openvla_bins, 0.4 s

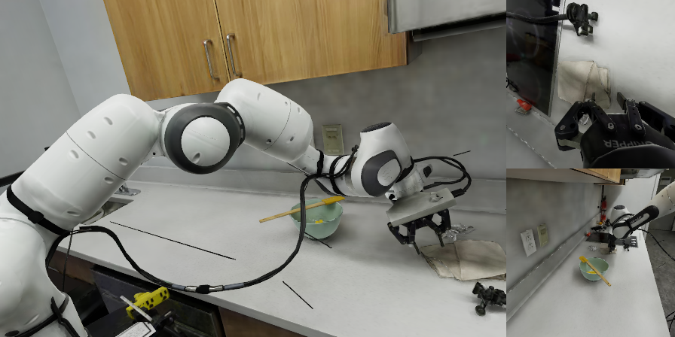R 443 196 777, 48 85 22, -86 40 32, 54. Camera 557, -17 -93 -32

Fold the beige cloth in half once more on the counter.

129 136 130 128 128 128 159
